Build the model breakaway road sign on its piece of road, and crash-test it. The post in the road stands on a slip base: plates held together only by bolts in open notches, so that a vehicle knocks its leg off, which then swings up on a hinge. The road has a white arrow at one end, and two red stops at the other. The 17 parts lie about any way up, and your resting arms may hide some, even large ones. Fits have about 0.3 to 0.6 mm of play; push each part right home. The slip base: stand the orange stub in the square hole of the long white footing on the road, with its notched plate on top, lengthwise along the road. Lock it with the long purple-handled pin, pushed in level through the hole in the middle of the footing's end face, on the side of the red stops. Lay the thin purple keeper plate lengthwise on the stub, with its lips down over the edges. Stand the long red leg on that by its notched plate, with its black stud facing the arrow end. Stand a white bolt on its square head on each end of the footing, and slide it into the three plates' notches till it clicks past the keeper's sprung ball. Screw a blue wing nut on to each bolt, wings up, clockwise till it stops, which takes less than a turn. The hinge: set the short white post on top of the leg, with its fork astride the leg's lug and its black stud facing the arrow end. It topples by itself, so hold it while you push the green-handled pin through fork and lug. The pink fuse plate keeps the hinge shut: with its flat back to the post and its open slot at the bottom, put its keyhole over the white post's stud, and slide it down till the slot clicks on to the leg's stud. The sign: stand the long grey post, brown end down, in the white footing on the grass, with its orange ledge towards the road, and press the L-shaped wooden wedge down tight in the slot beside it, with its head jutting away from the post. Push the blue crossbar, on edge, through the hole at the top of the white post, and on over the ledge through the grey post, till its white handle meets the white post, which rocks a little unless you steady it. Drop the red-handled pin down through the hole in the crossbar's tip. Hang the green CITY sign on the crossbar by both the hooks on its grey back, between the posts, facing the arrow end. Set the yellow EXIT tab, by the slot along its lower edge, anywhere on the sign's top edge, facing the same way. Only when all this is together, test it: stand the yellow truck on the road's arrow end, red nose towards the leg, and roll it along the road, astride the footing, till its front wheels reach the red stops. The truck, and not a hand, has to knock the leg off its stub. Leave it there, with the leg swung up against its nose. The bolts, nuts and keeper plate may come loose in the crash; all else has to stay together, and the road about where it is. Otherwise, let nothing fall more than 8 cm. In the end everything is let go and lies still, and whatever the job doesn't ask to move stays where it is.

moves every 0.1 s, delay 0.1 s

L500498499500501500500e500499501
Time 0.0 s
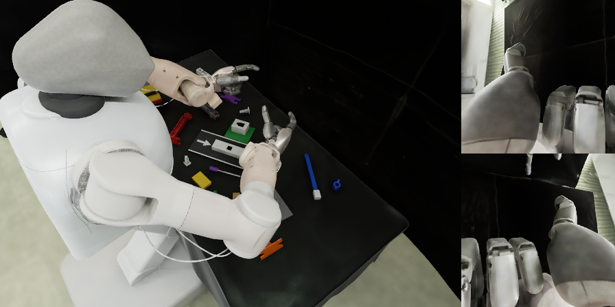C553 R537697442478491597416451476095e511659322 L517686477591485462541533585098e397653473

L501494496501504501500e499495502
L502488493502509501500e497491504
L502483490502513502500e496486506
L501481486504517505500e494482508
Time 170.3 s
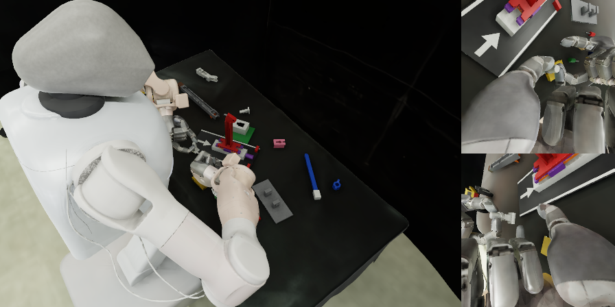C553 R478721410497530595600506501041e503663297 L467714420584548476472500404009e375642478

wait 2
L512505511500493500494e502505499
L536517535500478501494e507517496
L546527553500467503494e509526493
L532524544499473504494e507522494
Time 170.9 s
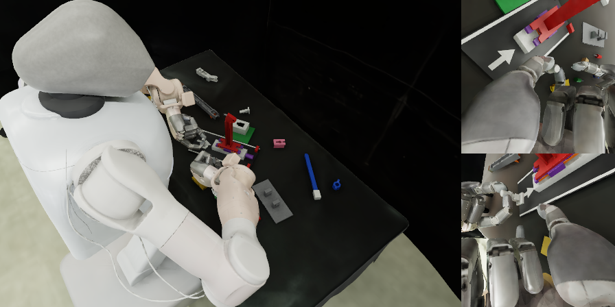C553 R478721410497530595600506501041e503663297 L477719431587550496495500400009e377645478

L511511517499489502494e503510497
L502502503
hold
hold
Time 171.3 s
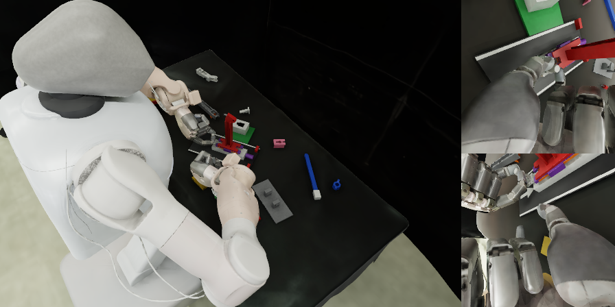C553 R478721410497530595600506501041e503663297 L482723439585552510512499401009e378650476

hold
L501501500
L501501500500501500494
L500501499
L500501499499501500494
L501501500498502500494
L501502499e498507497
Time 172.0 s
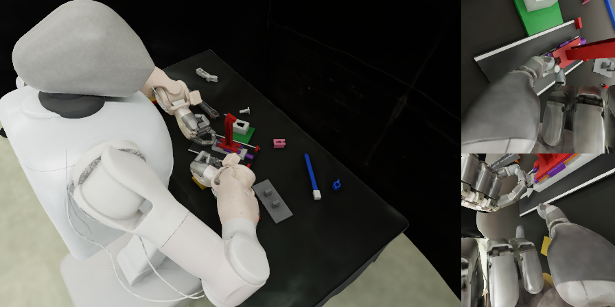C553 R478721410497530595600506501041e503663297 L483724439585552508510498401009e378651476

Le497508497
L499502499499502501494
L501502500
L501502500
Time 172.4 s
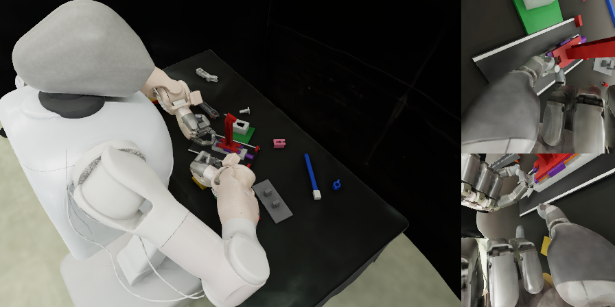C553 R478721410497530595600506501041e503663297 L483724438585552506509498400009e378652475

L501502499
L501502499
L503501498
L505501498e501509497
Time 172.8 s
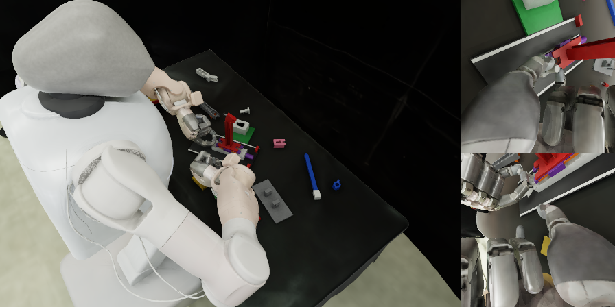C553 R478721410497530595600506501041e503663297 L483724438585552506508498400009e379653475

L506501498e501510496
L505502497
L503501498
L503500498
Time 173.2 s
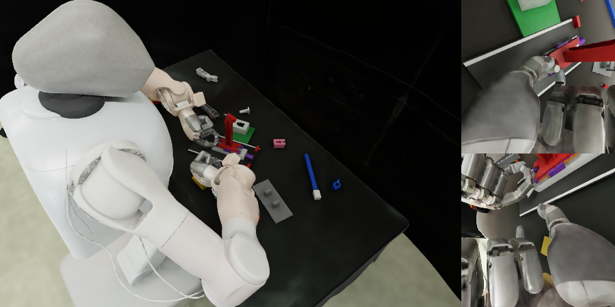C553 R478721410497530595600506501041e503663297 L486725437585552506508498400009e380655474

L504500498
L504500498
L503501499
L503501500e499507497
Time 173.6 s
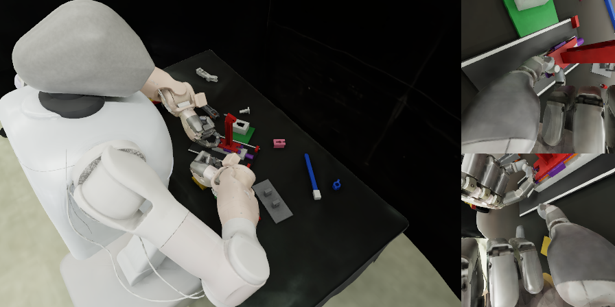C553 R478721410497530595600506501041e503663297 L487725436585552506508498400009e381656474

L503500499e499508496
L502501498
L502501499
L503501499
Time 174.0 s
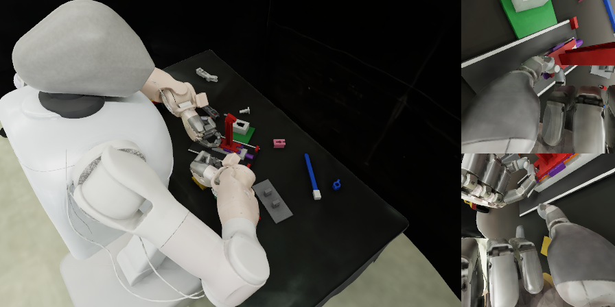C553 R478721410497530595600506501041e503663297 L488725436585552506508498400009e381658473

L503500499
L502500498
L503500498
L503500499
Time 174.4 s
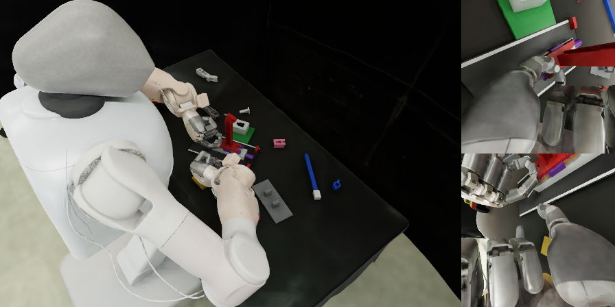C553 R478721410497530595600506501041e503663297 L489725436585552506508498400009e382659473

L503501499e499507496
L503501499e499508496
L502501499
hold
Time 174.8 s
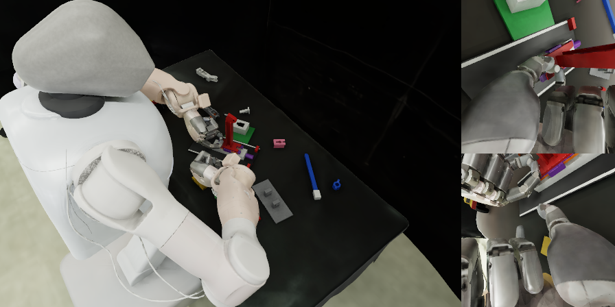C553 R478721410497530595600506501041e503663297 L490725435585553506508498400009e382660472

hold
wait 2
L501500499499500500518
L501500499499500500518
L501501500500500500513
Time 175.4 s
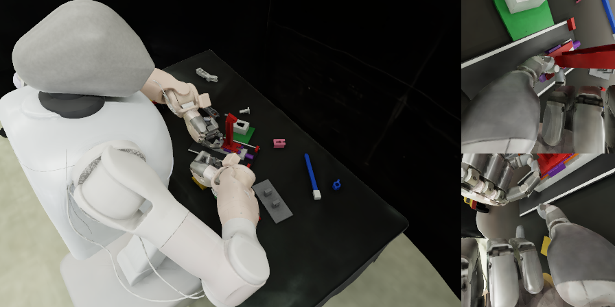C553 R478721410497530595600506501041e503663297 L490724435585552506508497400015e382660472

L500501500
hold
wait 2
L498499500
L496498500
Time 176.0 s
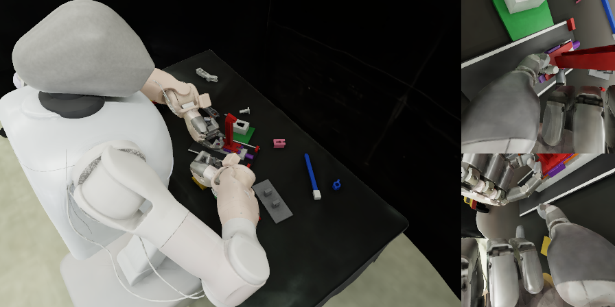C553 R478721410497530595600506501041e503663297 L491724435585552506508497400022e382660472

L493497500
L491495500
L489494500
L488493500
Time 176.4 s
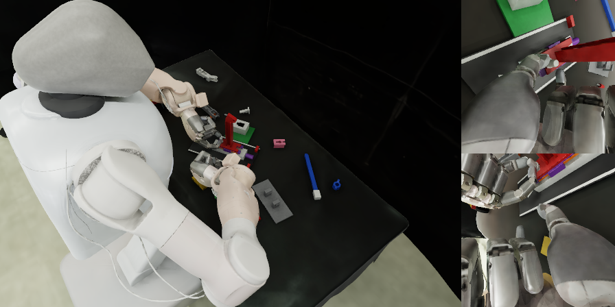C553 R478721410497530595600506501041e503663297 L487723435585552505508497400022e379659472

L492495501
L497498501e494503498
Le497504498
hold
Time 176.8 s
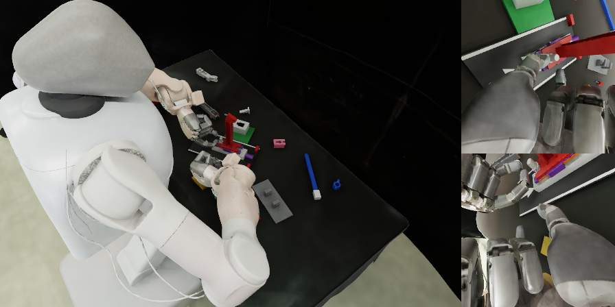C553 R478721410497530595600506501041e503663297 L485721435585553506508497400022e376658473

hold
hold
L501497502503502499500e501497501
L504491508513508497500e505491505
L507484517525514496500e508482509
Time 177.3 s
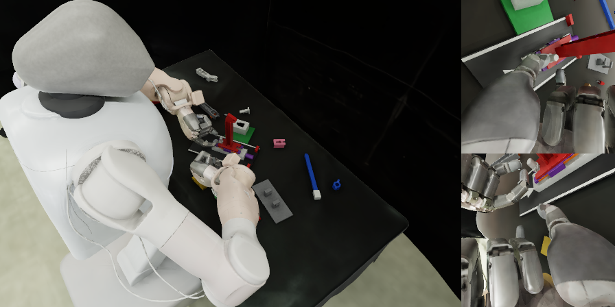C553 R478721410497530595600506501041e503663297 L485720436586551506505503400022e376657473

L510476526535517494500e510475511
L513469534541517493500e509471511
L514463540542515493500e508470510
L514460539539512492500e505471508
